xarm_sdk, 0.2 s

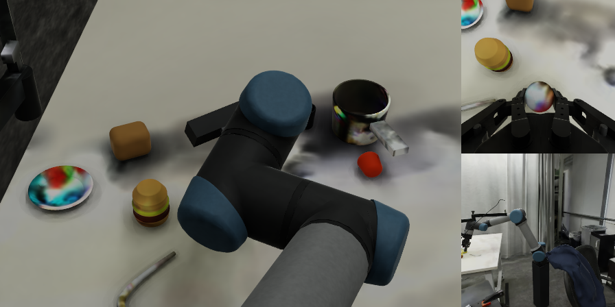R 662 -349 842, 37 9 -92, 25 -97 1, 41. Camera 15 -147 1561, 71 -23 -67, -31 -95 0
arm.set_servo_cartesian([661.9, -349.0, 842.1, 179.5, -22.5, 14.9])
arm.set_gripper_position(408)

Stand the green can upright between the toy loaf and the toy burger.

arm.set_servo_cartesian([661.7, -348.1, 847.3, 180.3, -22.3, 14.6])
arm.set_gripper_position(8)
